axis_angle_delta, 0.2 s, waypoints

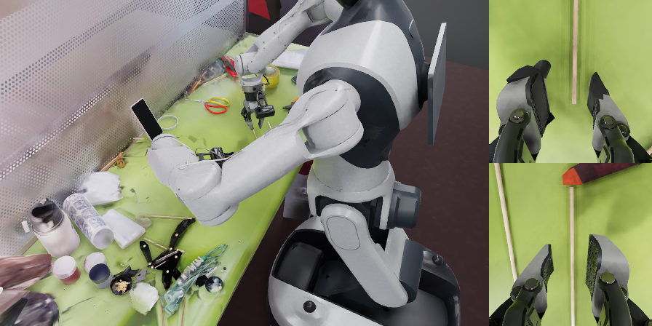R 341 -171 39, -24 26 -93, 75 66 -1, 31. L 369 178 45, -16 -42 -89, -69 70 -21, 31. Camera -107 855 1010, 30 -62 -72, -90 -44 0

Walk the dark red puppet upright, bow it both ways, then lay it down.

right position: 0.1 0.0 -0.1; rotation: -0.51 -0.48 0.72 0.2; gripper: 3.0
left position: 0.1 -0.1 -0.2; rotation: 0.07 -0.71 0.70 0.2; gripper: 3.0
